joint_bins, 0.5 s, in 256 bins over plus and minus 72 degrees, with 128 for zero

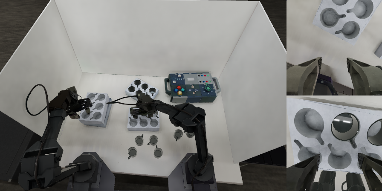R joints 41 27 12 0 51 37, 313 -3 92, 0 3 -100, 8 -100 -3, 67. L joints 8 -17 33 -1 72 -16, 262 323 242, 1 -1 -100, 39 -92 1, 46. Camera -104 -24 1030, 53 2 -85, 0 -100 -2

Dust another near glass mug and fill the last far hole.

154 116 151 126 117 150 253 128 128 128 128 128 128 174
